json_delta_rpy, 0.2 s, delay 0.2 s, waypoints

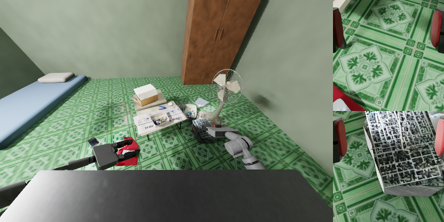R 692 -423 151, 73 -3 -68, -2 -100 2, 106. L 499 292 122, 53 -62 -58, -75 -66 1, 106. Base. Camera 134 -1 923, 71 1 -70, 0 -100 -1

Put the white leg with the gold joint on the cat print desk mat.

{"right": {"position": {"x": 0.4, "y": 0.3, "z": 1.0}, "rotation": {"roll": 0.0, "pitch": -0.1, "yaw": 0.0}}, "left": {"position": {"x": 0.4, "y": -0.9, "z": -0.9}, "rotation": {"roll": 0.0, "pitch": 0.4, "yaw": 0.1}}, "base": {"forward": 19.9, "left": -4.7, "turn_left": -0.5}}
